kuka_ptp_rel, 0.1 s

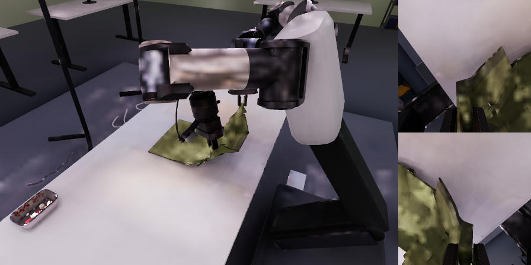R joints -60 -77 62 -138 -74 68 46, 186 -157 165, -13 22 -97, -86 -51 0, 12. L joints -100 64 -98 -127 92 71 -54, 180 163 166, -30 10 -95, 81 -51 -31, 12. Camera -84 792 755, 36 -70 -61, -89 -46 0

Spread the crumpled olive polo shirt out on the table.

R: PTP_REL {A1 0.00, A2 -0.07, A3 -0.02, A4 0.00, A5 -0.04, A6 -0.01, A7 -0.06}
R: GRIP(8.5)
L: PTP_REL {A1 0.69, A2 0.18, A3 0.84, A4 -0.03, A5 -0.15, A6 0.53, A7 0.11}
L: GRIP(7.7)
